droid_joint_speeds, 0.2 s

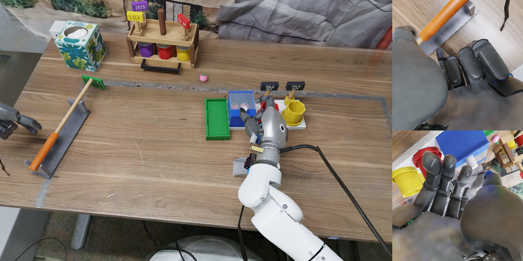R joints -47 -19 -45 -100 -6 -38 -44, 619 -41 123, 80 60 -7, 61 -79 8, 39, tips -71 139 236, -72 190 235, -92 134 186, -105 129 162, -107 128 139. L joints 13 69 44 -62 -14 43 -54, 483 547 102, -25 -71 -65, 13 64 -75, 43, tips -74 135 220, -75 192 221, -36 153 135, -15 153 131, 1 157 123. Camera 98 48 786, 54 7 -84, 12 -99 0

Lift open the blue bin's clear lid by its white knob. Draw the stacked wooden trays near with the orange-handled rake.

[0.00, 0.00, 0.00, 0.00, 0.00, 0.00, 0.01, 0.60, 0.000, 0.000, 0.000, 0.000, 0.000, 0.000, 0.000, 0.000, 0.000, 0.000, 0.000, 0.000, 0.000, 0.000, 0.000, 0.01, -0.08, 0.06, 0.12, 0.00, -0.09, 0.09, 0.55, 0.000, 0.000, 0.000, 0.000, 0.000, 0.000, 0.000, 0.000, 0.000, 0.000, 0.000, 0.000, 0.000, 0.000, 0.000]
